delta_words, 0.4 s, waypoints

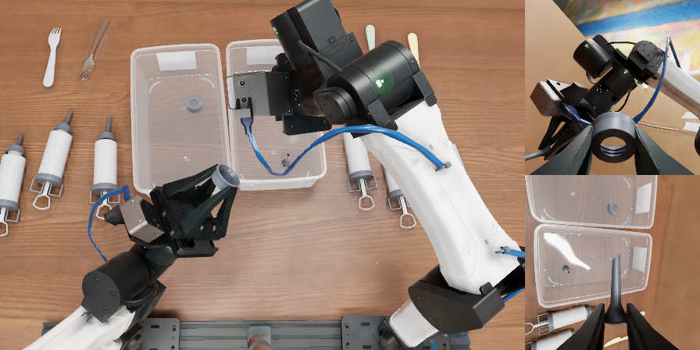R 54 572 316, -25 86 44, -12 -47 87, 19. L -28 518 165, 61 -64 47, 43 -23 -87, 32. Camera 892, 4 95 32, 100 -4 0

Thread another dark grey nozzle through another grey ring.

R right 7 up 67 near 36 tipaway 12 ccw 20 tipright 5 close 7 L down 1 tipaway 0 close 7
